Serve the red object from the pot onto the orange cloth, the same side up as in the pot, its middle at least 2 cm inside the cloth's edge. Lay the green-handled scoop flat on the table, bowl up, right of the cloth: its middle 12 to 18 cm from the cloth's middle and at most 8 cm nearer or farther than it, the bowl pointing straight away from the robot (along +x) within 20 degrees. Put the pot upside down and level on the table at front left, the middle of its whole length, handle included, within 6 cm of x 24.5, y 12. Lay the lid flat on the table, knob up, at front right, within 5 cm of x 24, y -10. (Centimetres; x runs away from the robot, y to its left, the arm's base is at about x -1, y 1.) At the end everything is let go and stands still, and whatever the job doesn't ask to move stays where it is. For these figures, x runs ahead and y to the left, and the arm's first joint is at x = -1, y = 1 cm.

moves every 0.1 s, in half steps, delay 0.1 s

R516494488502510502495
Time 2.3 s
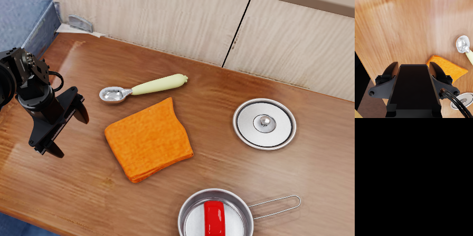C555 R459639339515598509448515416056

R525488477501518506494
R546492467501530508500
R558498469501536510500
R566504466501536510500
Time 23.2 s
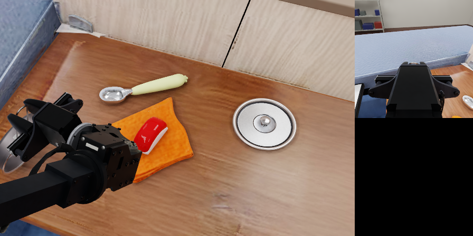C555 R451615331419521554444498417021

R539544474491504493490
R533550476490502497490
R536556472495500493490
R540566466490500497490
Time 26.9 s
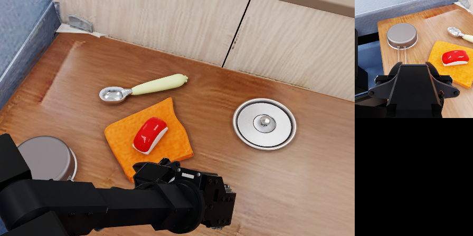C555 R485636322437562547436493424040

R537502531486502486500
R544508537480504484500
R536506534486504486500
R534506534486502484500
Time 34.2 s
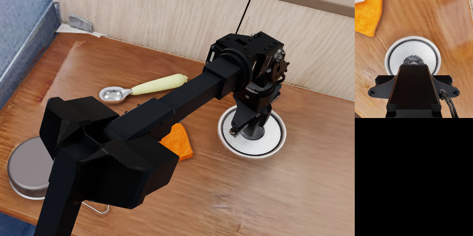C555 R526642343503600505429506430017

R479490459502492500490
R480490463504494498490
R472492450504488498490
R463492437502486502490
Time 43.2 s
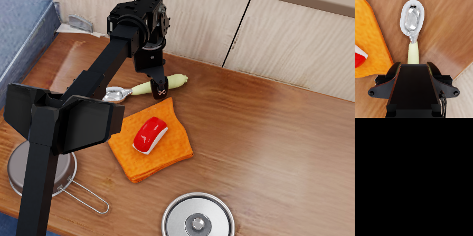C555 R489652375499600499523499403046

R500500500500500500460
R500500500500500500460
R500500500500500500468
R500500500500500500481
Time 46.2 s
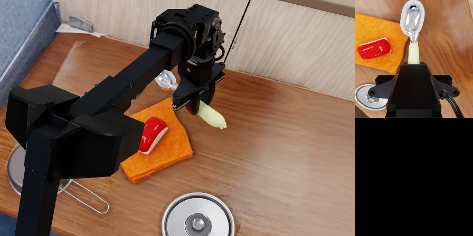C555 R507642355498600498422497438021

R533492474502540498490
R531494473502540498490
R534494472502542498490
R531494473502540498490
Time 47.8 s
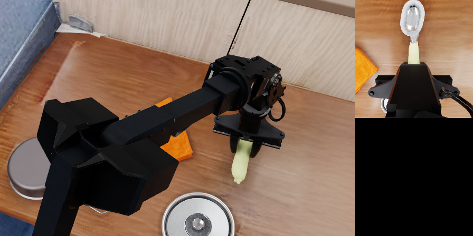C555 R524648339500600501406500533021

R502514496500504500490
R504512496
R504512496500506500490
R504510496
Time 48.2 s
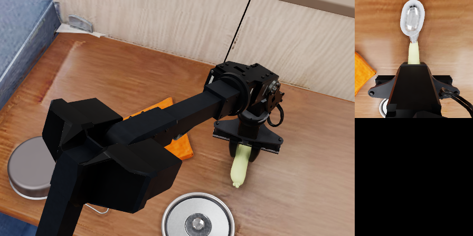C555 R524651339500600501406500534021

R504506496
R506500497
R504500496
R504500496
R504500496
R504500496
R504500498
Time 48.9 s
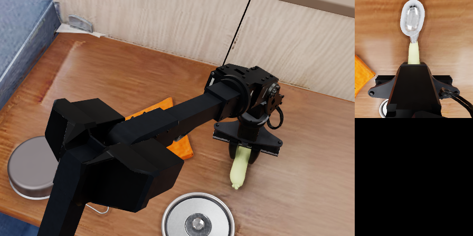C555 R524652338500600501406499535021

hold
hold
hold
hold
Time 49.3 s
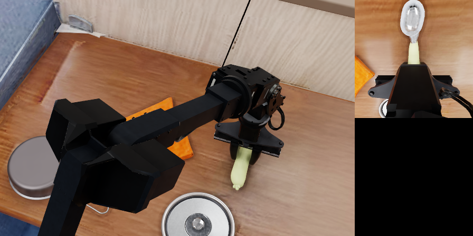C555 R525652338500600501407499536021

hold
R500498500500500500528
R500498500500500500528
R502480502500500500522
R502460504500500500505
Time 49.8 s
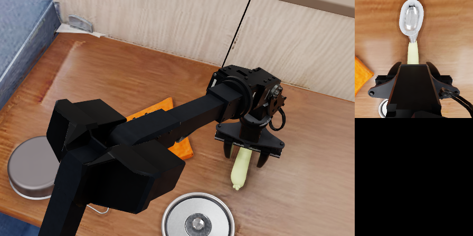C555 R525652338500600501407499536045

R498438500
R496422498
R493418495
R489424489
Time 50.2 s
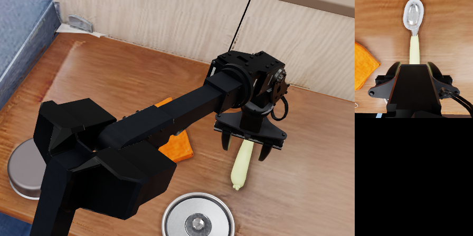C555 R523641336498600499407499537047

R493452493
R498478500
R500492500
R500496500
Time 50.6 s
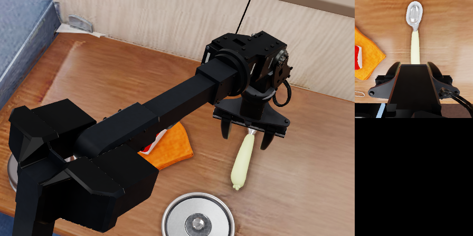C555 R523635336499600501407499537047

R498496500
R498494500
R498496500
R500498502
hold
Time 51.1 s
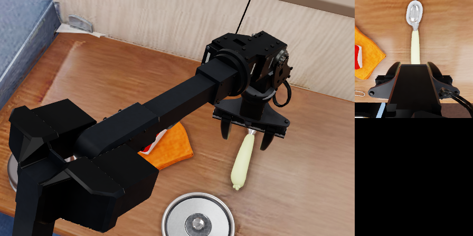C555 R523634336499600500407499537047

hold
hold
hold
hold
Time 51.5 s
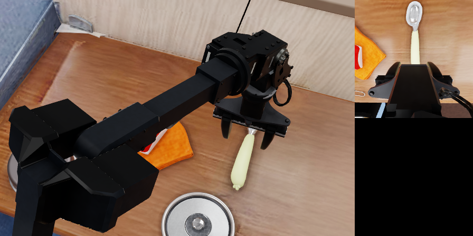C555 R523634336499600500407499537047

hold
hold
hold
hold
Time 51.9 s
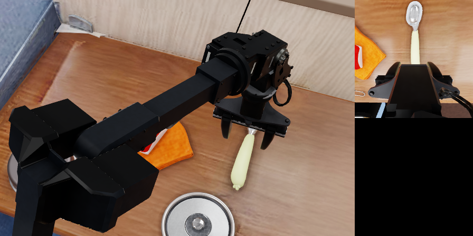C555 R523634336499600500407499537047

hold
hold
hold
hold
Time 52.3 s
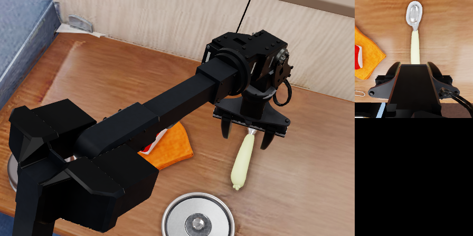C555 R523634336499600500407499537047

done
